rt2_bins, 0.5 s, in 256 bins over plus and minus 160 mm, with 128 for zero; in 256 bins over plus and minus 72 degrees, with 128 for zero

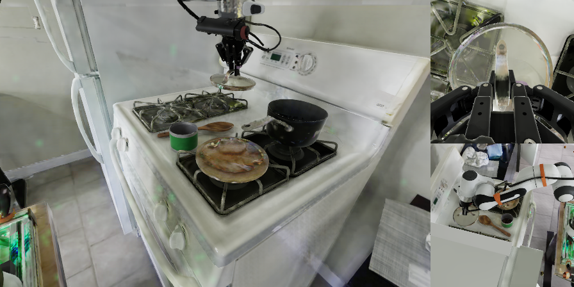R 744 190 176, 21 7 -97, 23 -97 -2, 20. Camera 231 -366 354, 53 66 -53, 80 -60 4

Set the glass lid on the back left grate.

0 131 211 85 128 127 166 254
